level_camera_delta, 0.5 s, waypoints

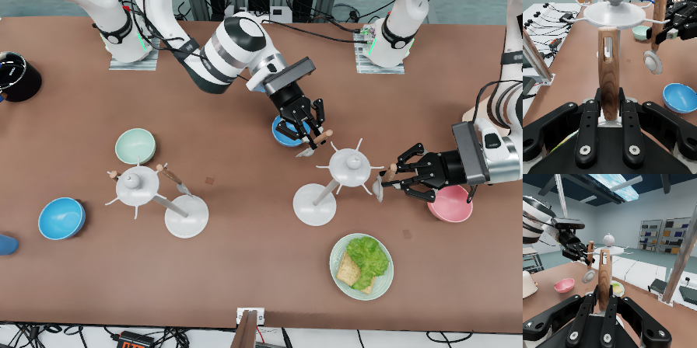R 136 602 287, 54 24 -81, -83 2 -55, 24. L 292 603 194, -87 49 -3, -2 2 100, 24. Camera 931, 0 95 32, 100 0 0

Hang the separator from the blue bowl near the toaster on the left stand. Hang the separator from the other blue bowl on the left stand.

R505504493500501500476 L494496504500500500476
